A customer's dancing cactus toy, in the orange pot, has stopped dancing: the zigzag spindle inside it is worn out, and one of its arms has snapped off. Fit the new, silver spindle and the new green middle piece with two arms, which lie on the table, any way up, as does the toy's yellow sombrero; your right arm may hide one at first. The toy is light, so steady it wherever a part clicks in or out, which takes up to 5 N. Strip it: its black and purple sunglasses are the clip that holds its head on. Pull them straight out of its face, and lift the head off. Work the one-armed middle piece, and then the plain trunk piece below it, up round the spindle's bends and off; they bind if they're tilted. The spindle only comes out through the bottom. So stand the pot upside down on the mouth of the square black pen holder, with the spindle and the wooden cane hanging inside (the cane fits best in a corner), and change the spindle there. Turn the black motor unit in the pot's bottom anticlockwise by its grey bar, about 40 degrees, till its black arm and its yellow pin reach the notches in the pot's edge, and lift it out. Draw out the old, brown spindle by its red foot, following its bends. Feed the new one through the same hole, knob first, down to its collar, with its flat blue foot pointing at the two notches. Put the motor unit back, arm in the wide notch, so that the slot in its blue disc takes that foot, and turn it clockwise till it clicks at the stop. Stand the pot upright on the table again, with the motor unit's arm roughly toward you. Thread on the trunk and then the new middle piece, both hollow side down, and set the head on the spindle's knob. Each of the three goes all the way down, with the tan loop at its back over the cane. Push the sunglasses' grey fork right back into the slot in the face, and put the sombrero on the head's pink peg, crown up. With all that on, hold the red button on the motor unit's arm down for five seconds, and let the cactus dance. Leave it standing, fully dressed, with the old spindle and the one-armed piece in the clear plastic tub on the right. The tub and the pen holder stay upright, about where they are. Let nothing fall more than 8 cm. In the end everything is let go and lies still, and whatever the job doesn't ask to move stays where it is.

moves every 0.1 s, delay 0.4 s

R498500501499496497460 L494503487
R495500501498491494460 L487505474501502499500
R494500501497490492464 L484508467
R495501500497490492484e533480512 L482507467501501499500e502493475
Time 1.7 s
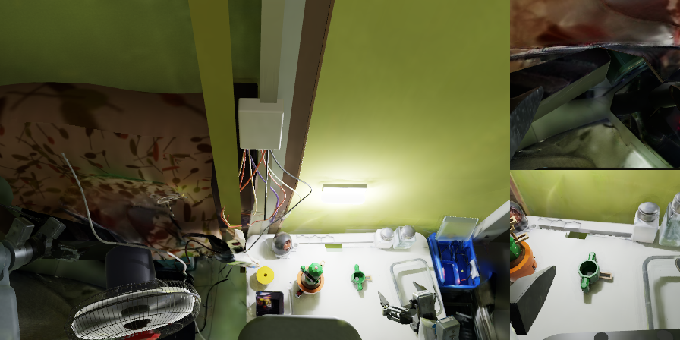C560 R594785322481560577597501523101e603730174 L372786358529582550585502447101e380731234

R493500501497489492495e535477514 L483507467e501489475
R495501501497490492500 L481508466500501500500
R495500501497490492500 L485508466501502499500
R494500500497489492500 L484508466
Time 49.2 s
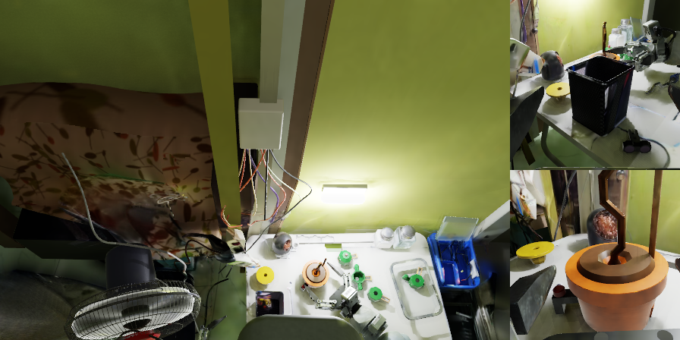C560 R544814339435514575576501565101e619757213 L490792298575507566566502425100e421731177

R498500502501500500460e494504498
R499500501500500500460e494504498
R501500501500500500460
R501500500500500500460
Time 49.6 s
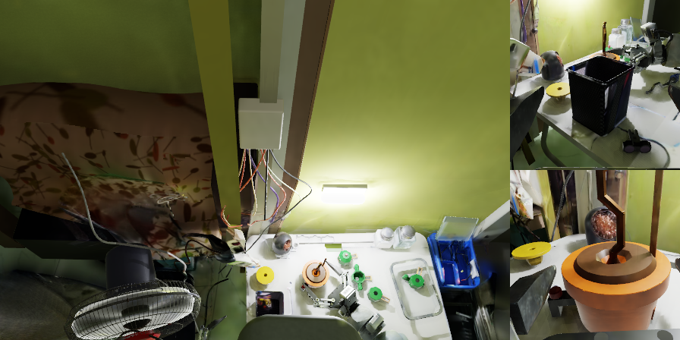C560 R543815341436512575576501565101e617758213 L490792298575507566566502425100e421731177

R500500500500500500460
R500500500500500500460
hold
hold
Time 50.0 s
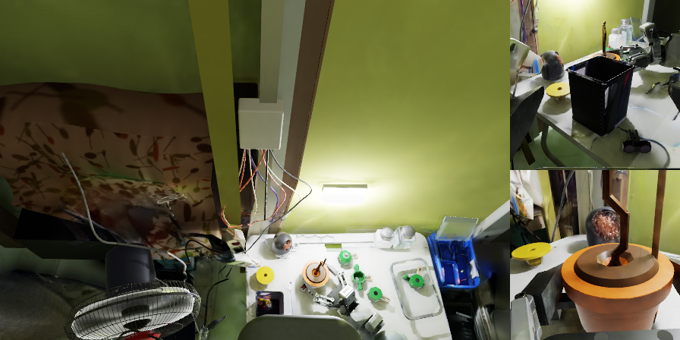C560 R543815341435512575576501565082e616759213 L490792298575507566566502425100e421731177

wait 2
R500479500
R499458499501500500490
R494442498507497497490
R489441496511495495490
R484446492513494494490e506487490
R481450489514494493490e503490490
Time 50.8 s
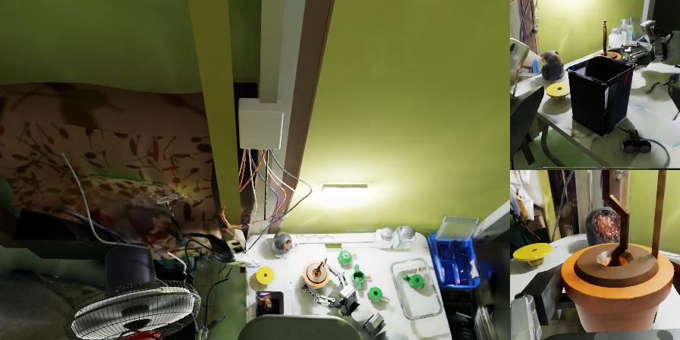C560 R543812341436514575576501565082e618757212 L490792298575507566566502425100e421731177

R474459484513494493490
R468466480513493494490
R466475478511494495490
R468481480510495496490
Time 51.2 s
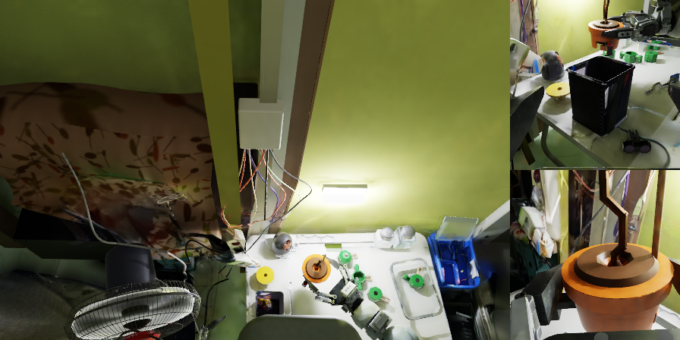C560 R539792338432509572571485569082e622750208 L490792298575507566566502425100e421731177

R471485481508496497490
R472485482508496496490
R471484481508495496490
R474484483507496497490e488504491
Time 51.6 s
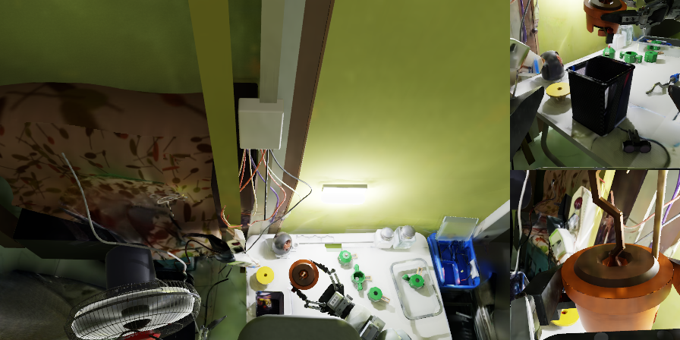C560 R528782330426504567562466571082e622749205 L490792298575507566566502425100e421731177

R484489490505498499490e491503493
R486490491504498499490
R486491491505498498490
R486490491504498499490
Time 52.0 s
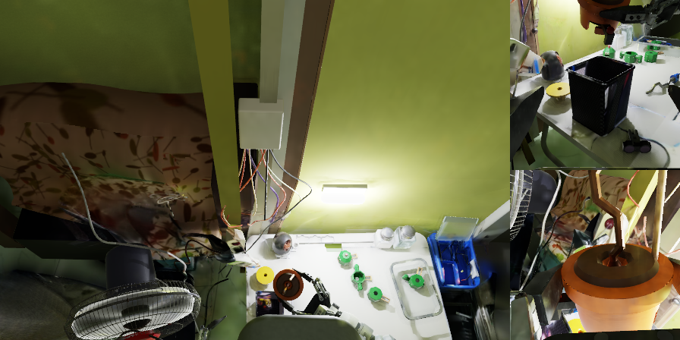C560 R516777321422503563554453570082e618750201 L490792298575507566566502425100e421731177

R489491493503498500490
R491492495503499500490
R492493496503499500490
R492493495
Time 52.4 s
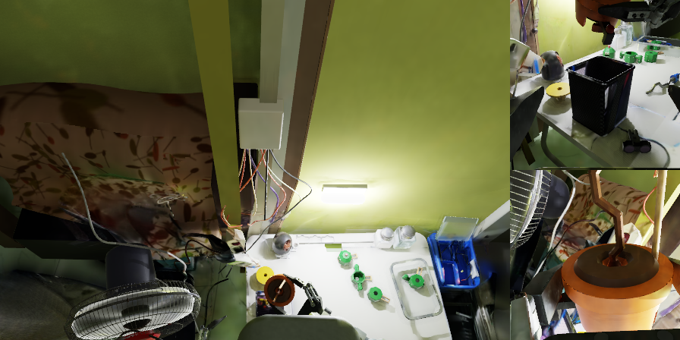C560 R511776318420502561551448569082e616750199 L490792298575507566566502425100e421731177

R493493496502499500490
R493493496502499500490e504499503
R494493497502499500490e505499503
R495494497
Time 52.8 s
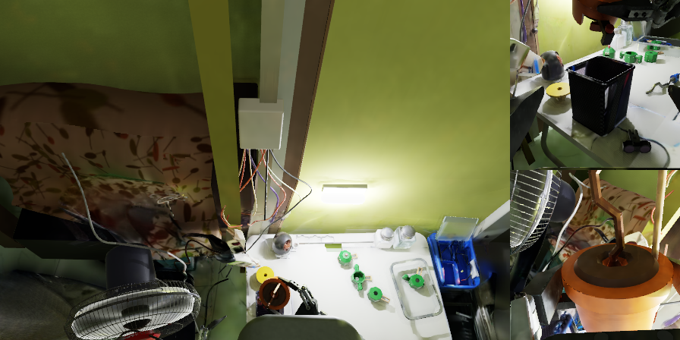C560 R508775316420501560550446568082e615751198 L490792298575507566566502425100e421731177

R498495499518500488490
R499495500535500476490
R500493501539501474490
R500493502539501474490e500500500
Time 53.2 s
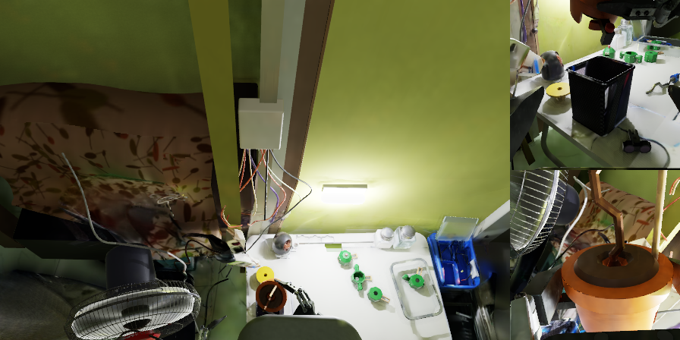C560 R506774314419501559548444568082e615751198 L490792298575507566566502425100e421731177

R500494501539500475490e508498505
R499494500539500474490
R499496500539501474490
R498494499539500474490
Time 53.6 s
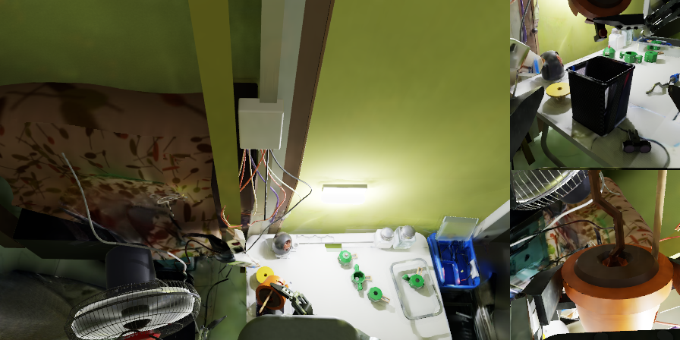C560 R506775314420500559518404523082e611752196 L490792298575507566566502425100e421731177

R498495499538500473490
R499493499539500474490
R498493499539499474490e513496509
R498495499539500473490e512497509
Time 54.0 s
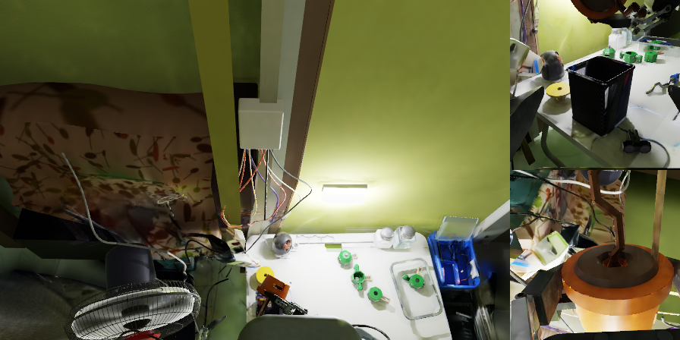C560 R506775315419498559482406472082e614751197 L490792298575507566566502425100e421731177

R498495500539500473490
R498494499539500474490
R499494500523500486490
R499496500505500498490e506498505
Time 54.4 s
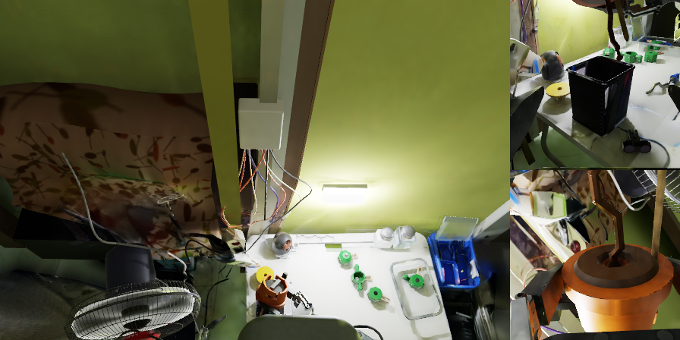C560 R506774315418497557449460424082e618749200 L490792298575507566566502425100e421731177

R499498501e506498506
R499497500
R499497500
R500497500
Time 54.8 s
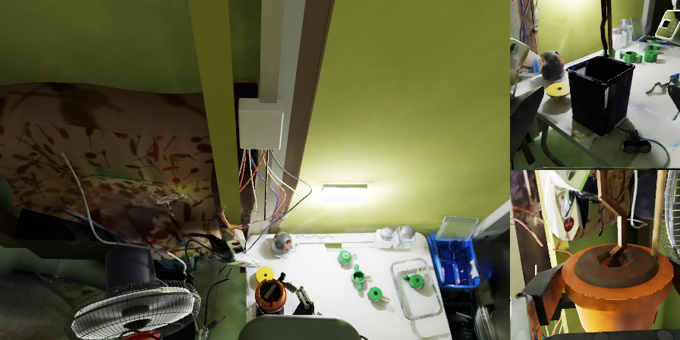C560 R506773315417496556444499417082e619749201 L490792298575507566566502425100e421731177

R500497500
R499498500
hold
hold
hold
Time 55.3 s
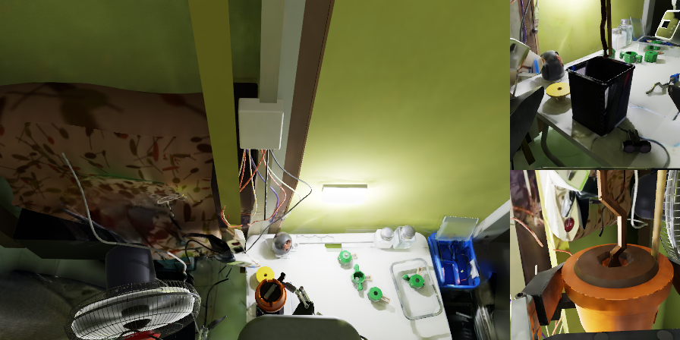C560 R506773315417496556444499417082e620748202 L490792298575507566566502425100e421731177

hold
R501506500
R502512500
R502525500
R501532500e503506512
R501536500e504507514
R500534499
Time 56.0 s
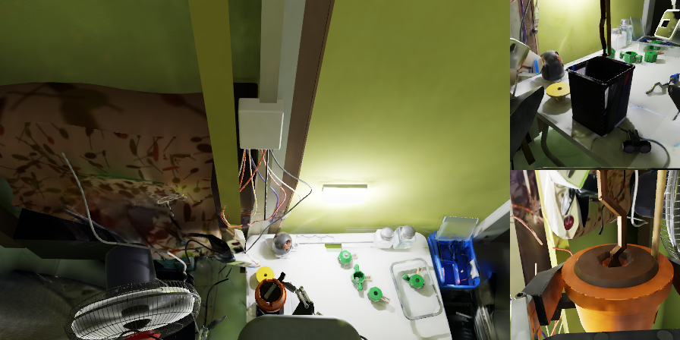C560 R506774315417495556444499417082e620749203 L490792298575507566566502425100e421731177

R500524500
R500519500
R500517500e502504508
R500517499e504503509
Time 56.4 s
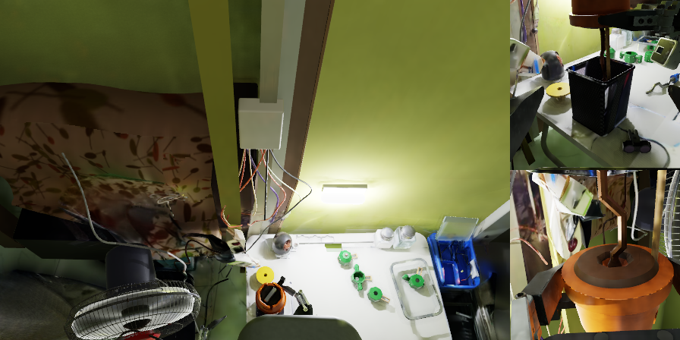C560 R506785315417495556444500417082e620751206 L490792298575507566566502425100e421731177

R501514499
R501510500
R500508500
R500508499
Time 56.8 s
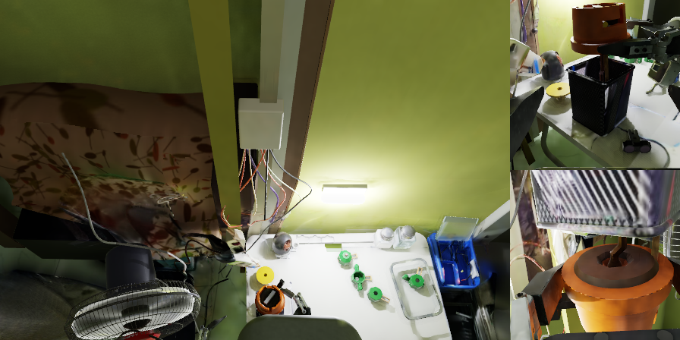C560 R506792315417495556444499417082e619754208 L490792298575507566566502425100e421731177

R500507499e504501506
R500508500e504501508
R500508500
R500507499
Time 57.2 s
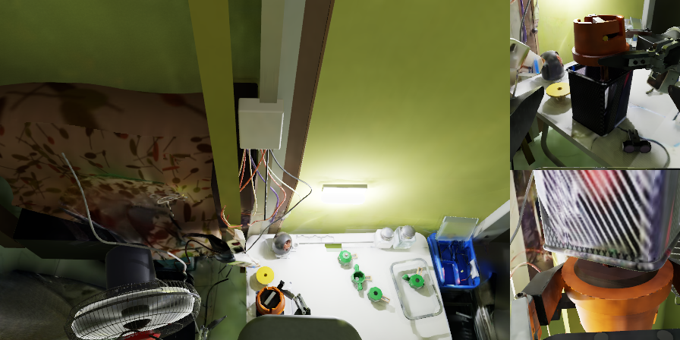C560 R507795315417495556444499417082e619755210 L490792298575507566566502425100e421731177

R500504500
R500502500
hold
hold
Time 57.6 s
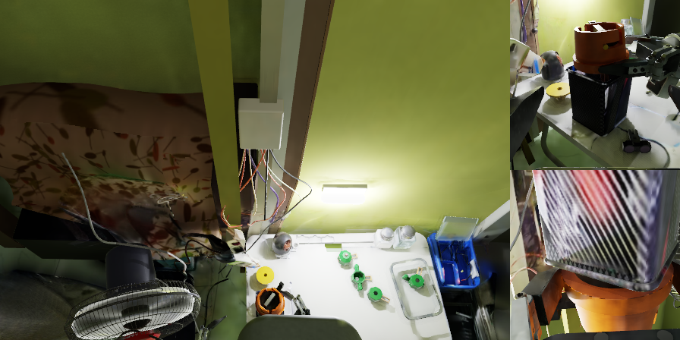C560 R506798315417496556444499417082e620755211 L490792298575507566566502425100e421731177

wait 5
R500501500
R500501500500500500520
R500501500500500500520
R500500500500500500518
R500501500500500500506
hold
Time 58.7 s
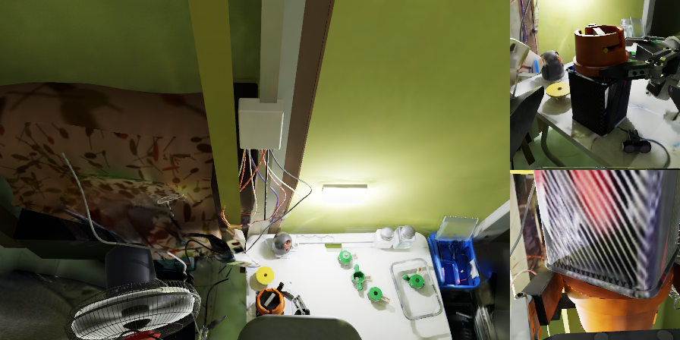C560 R507799315417496556444499417082e619755211 L490792298575507566566502425100e421731177

hold
hold
R510498492
R520494485
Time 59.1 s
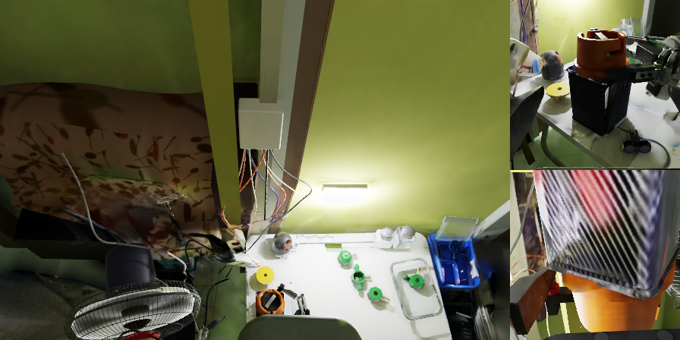C560 R506798315417495556444499417101e621754211 L490792298575507566566502425100e421731177

R525491483 Le510504496
R524486484 Le512504496
R522479485
R520474486
R513479491
R505490496481500514500e507488500
